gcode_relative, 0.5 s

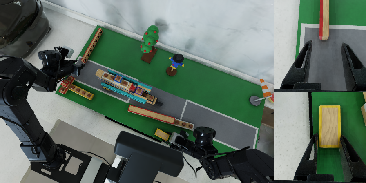R 219 -113 38, 9 73 -68, 99 -12 0, 31. L 406 423 69, 74 -2 -68, -3 -100 0, 41. Camera 179 19 740, 27 10 -96, 35 -94 0

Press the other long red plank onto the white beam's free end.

T1 G91 G1 X0.3 Y0.6 Z-0.1 A0.8 B-0.3 C0.1 S49.9
T2 G91 G1 X0.0 Y0.0 Z0.0 A0.0 B0.0 C0.0 S39.7
